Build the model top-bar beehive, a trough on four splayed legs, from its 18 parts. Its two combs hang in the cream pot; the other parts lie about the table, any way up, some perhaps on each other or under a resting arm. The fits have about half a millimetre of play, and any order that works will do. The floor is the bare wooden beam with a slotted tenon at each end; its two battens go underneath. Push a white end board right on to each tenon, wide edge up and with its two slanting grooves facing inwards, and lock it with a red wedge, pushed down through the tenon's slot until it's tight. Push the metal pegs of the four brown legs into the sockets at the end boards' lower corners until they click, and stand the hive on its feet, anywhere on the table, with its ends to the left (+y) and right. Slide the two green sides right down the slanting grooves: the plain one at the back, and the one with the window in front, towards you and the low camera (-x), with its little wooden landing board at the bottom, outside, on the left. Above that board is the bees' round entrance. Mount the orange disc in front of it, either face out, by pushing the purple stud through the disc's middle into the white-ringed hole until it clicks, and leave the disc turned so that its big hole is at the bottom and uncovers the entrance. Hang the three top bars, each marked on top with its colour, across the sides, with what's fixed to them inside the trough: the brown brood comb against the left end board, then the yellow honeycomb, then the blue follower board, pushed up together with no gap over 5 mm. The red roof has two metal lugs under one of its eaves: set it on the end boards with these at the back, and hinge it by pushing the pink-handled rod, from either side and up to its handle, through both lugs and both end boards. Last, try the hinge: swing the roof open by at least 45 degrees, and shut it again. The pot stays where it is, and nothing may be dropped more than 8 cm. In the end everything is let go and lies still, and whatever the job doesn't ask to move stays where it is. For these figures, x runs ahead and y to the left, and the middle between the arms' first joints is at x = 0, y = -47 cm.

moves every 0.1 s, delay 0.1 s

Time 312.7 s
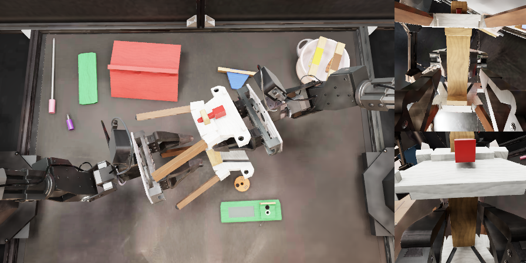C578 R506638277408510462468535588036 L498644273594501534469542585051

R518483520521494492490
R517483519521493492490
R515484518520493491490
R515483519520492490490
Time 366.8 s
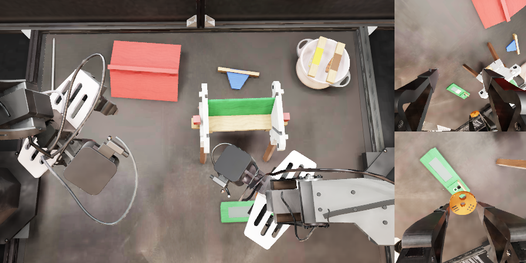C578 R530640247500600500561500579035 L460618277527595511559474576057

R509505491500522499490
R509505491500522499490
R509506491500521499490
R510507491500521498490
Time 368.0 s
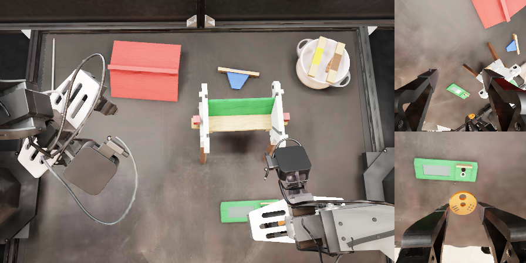C578 R535646239497600499600503508035 L460618277527595511559474576057

R506538497500506497490
R506539499501502497490
R505539499501500497490
R506528499501500496490
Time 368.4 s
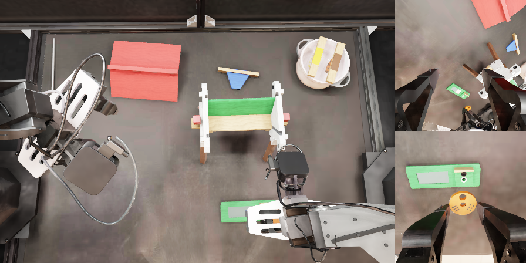C578 R535656239497600498600503503034 L460618277527595511559474576057

R507525500501500496490
R506524500501500497490
R507524500501499497490
R507522500501499496490
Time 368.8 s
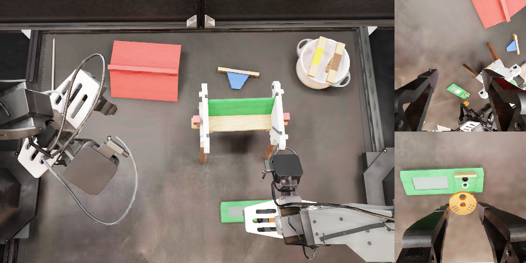C578 R535661239497600498600503503034 L460618277527595511559474576057

R507518500501499496490
R508517500501500496490
R508517501501500497490
R507518500501499497490
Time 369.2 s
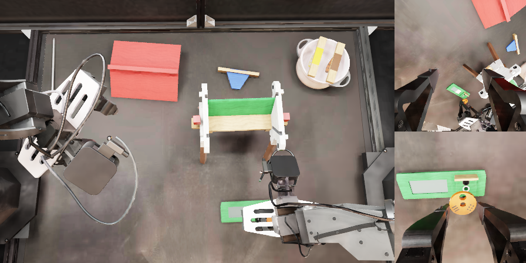C578 R535664239497600498600503503034 L460618277527595511559474576057

R508518500501499496490
R507515500501499497490
R508513501501500496490
R509511501501499496490
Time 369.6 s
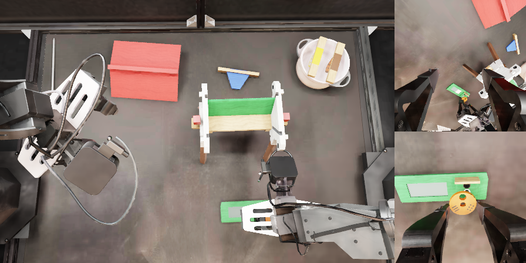C578 R535666239497600499600503503034 L460618277527595511559474576057

R509510501501500496490
R508510500501499497490
R508509500501499497490
R507508500501500497490
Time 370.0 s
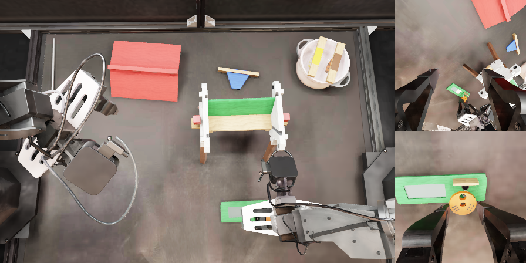C578 R536668239499600499600501503034 L460618277527595511559474576057

R504505500
R502502500
hold
hold
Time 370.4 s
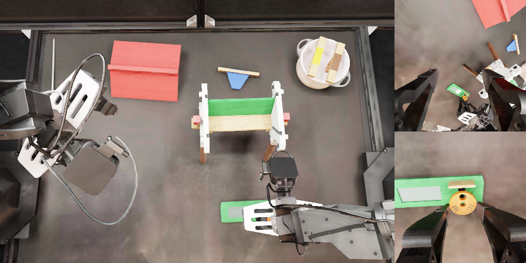C578 R537669239500600500600500503034 L460618277527595511559474576057

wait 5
R499503501
R500506501
R499508502
R499505502
R500503502
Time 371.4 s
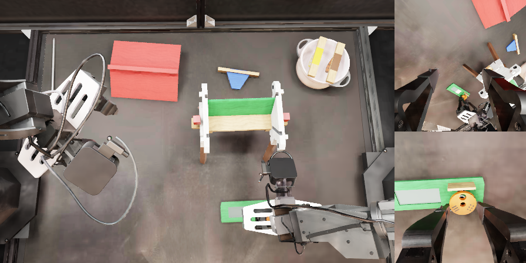C578 R537671239500600500600500503034 L460618277527595511559474576057

R500501502
R500501502
R499500502
R500501502
R499502501
R500502502
R500502502
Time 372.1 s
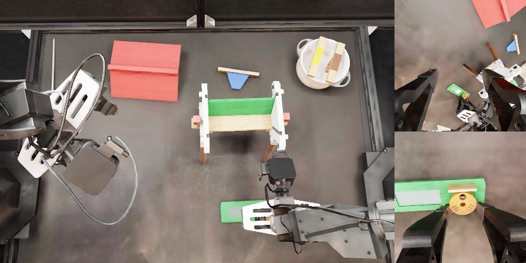C578 R537672239500600500600500503034 L460618277527595511559474576057

R500503502
R500503502
R499502502
R500502501
